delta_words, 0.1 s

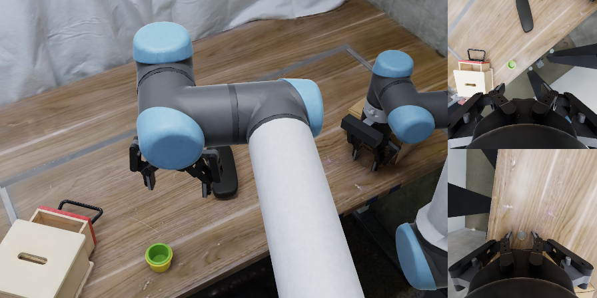R 342 995 891, -1 100 0, -70 0 71, 44. L -75 718 581, 1 100 -2, 98 -2 -18, 85. Camera 1013, 0 73 68, 100 0 0

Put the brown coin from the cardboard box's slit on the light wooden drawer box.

R right 0 tipaway 0 close 41
